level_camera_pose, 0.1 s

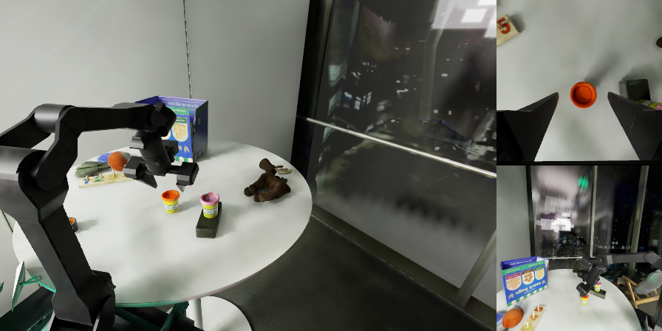R -212 369 594, 5 93 37, 99 1 -16, 79. Camera 452, 2 44 90, 100 -4 0
R447592398505593537599501484079

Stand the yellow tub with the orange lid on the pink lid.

R447593399506593537599500484079
